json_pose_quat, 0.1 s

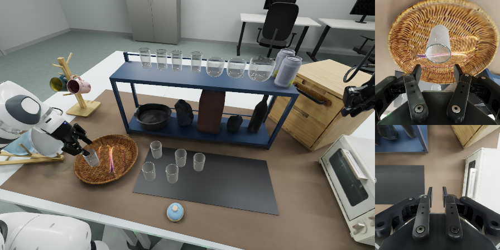R 438 -373 404, 26 2 -97, 5 -100 0, 22. L 343 529 121, 15 -40 -90, 91 41 -3, 62. Camera -36 26 700, 72 13 -68, 19 -98 2
{"right": {"position": [0.438, -0.373, 0.404], "rotation": [0.005, -0.991, -0.025, -0.130], "gripper": 0.022}, "left": {"position": [0.343, 0.529, 0.121], "rotation": [0.176, 0.525, 0.822, -0.131], "gripper": 0.062}}

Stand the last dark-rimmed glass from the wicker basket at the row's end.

{"right": {"rotation": [0.005, -0.991, -0.024, -0.130]}, "left": {"position": [0.342, 0.536, 0.125], "rotation": [0.182, 0.528, 0.821, -0.117]}}
